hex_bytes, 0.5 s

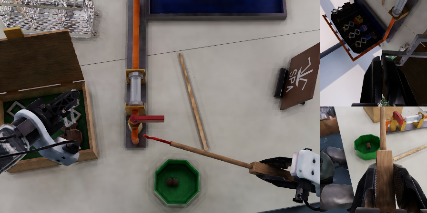R 192 801 146, -88 41 22, 23 -1 97, 20. L -155 728 264, 55 47 70, -59 81 -8, 4. Camera 930, 0 95 32, 100 0 0

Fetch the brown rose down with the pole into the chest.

8027F07FC8188087FDFFF6EA9A48713E76EC6F4FFF
